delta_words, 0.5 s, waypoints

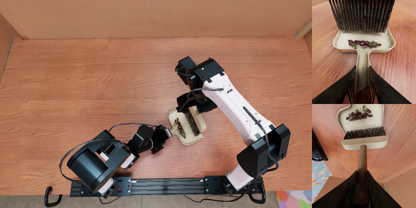R 194 701 273, 34 94 5, -25 3 97, 20. L 47 879 189, 71 58 40, 47 2 -88, 26. Camera 897, 0 93 36, 100 0 0

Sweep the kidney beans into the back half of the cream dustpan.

R right 117 up 25 away 30 tipaway 4 cw 4 tipright 11 close 20 L away 1 tipright 1 close 26
